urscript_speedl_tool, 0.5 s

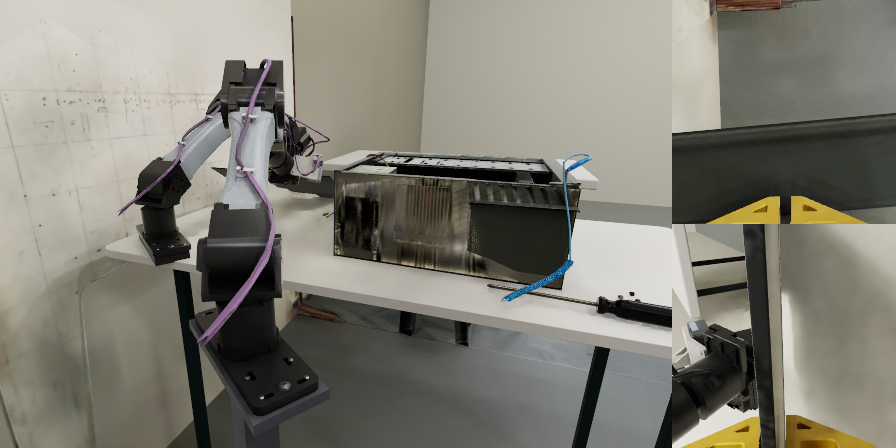R -109 194 1058, 28 49 82, -17 87 -47, 4. L -121 303 1296, 15 92 36, 92 0 -40, 0. Camera 289, 0 30 95, 100 0 0

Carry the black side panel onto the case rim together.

speedl(in_tool([0.000, 0.000, -0.001, 0.01, 0.01, -0.01]), a=5) # right
rq_move(255) # right
speedl(in_tool([0.027, 0.000, -0.066, 0.03, -0.01, -0.04]), a=5) # left
rq_move(255) # left
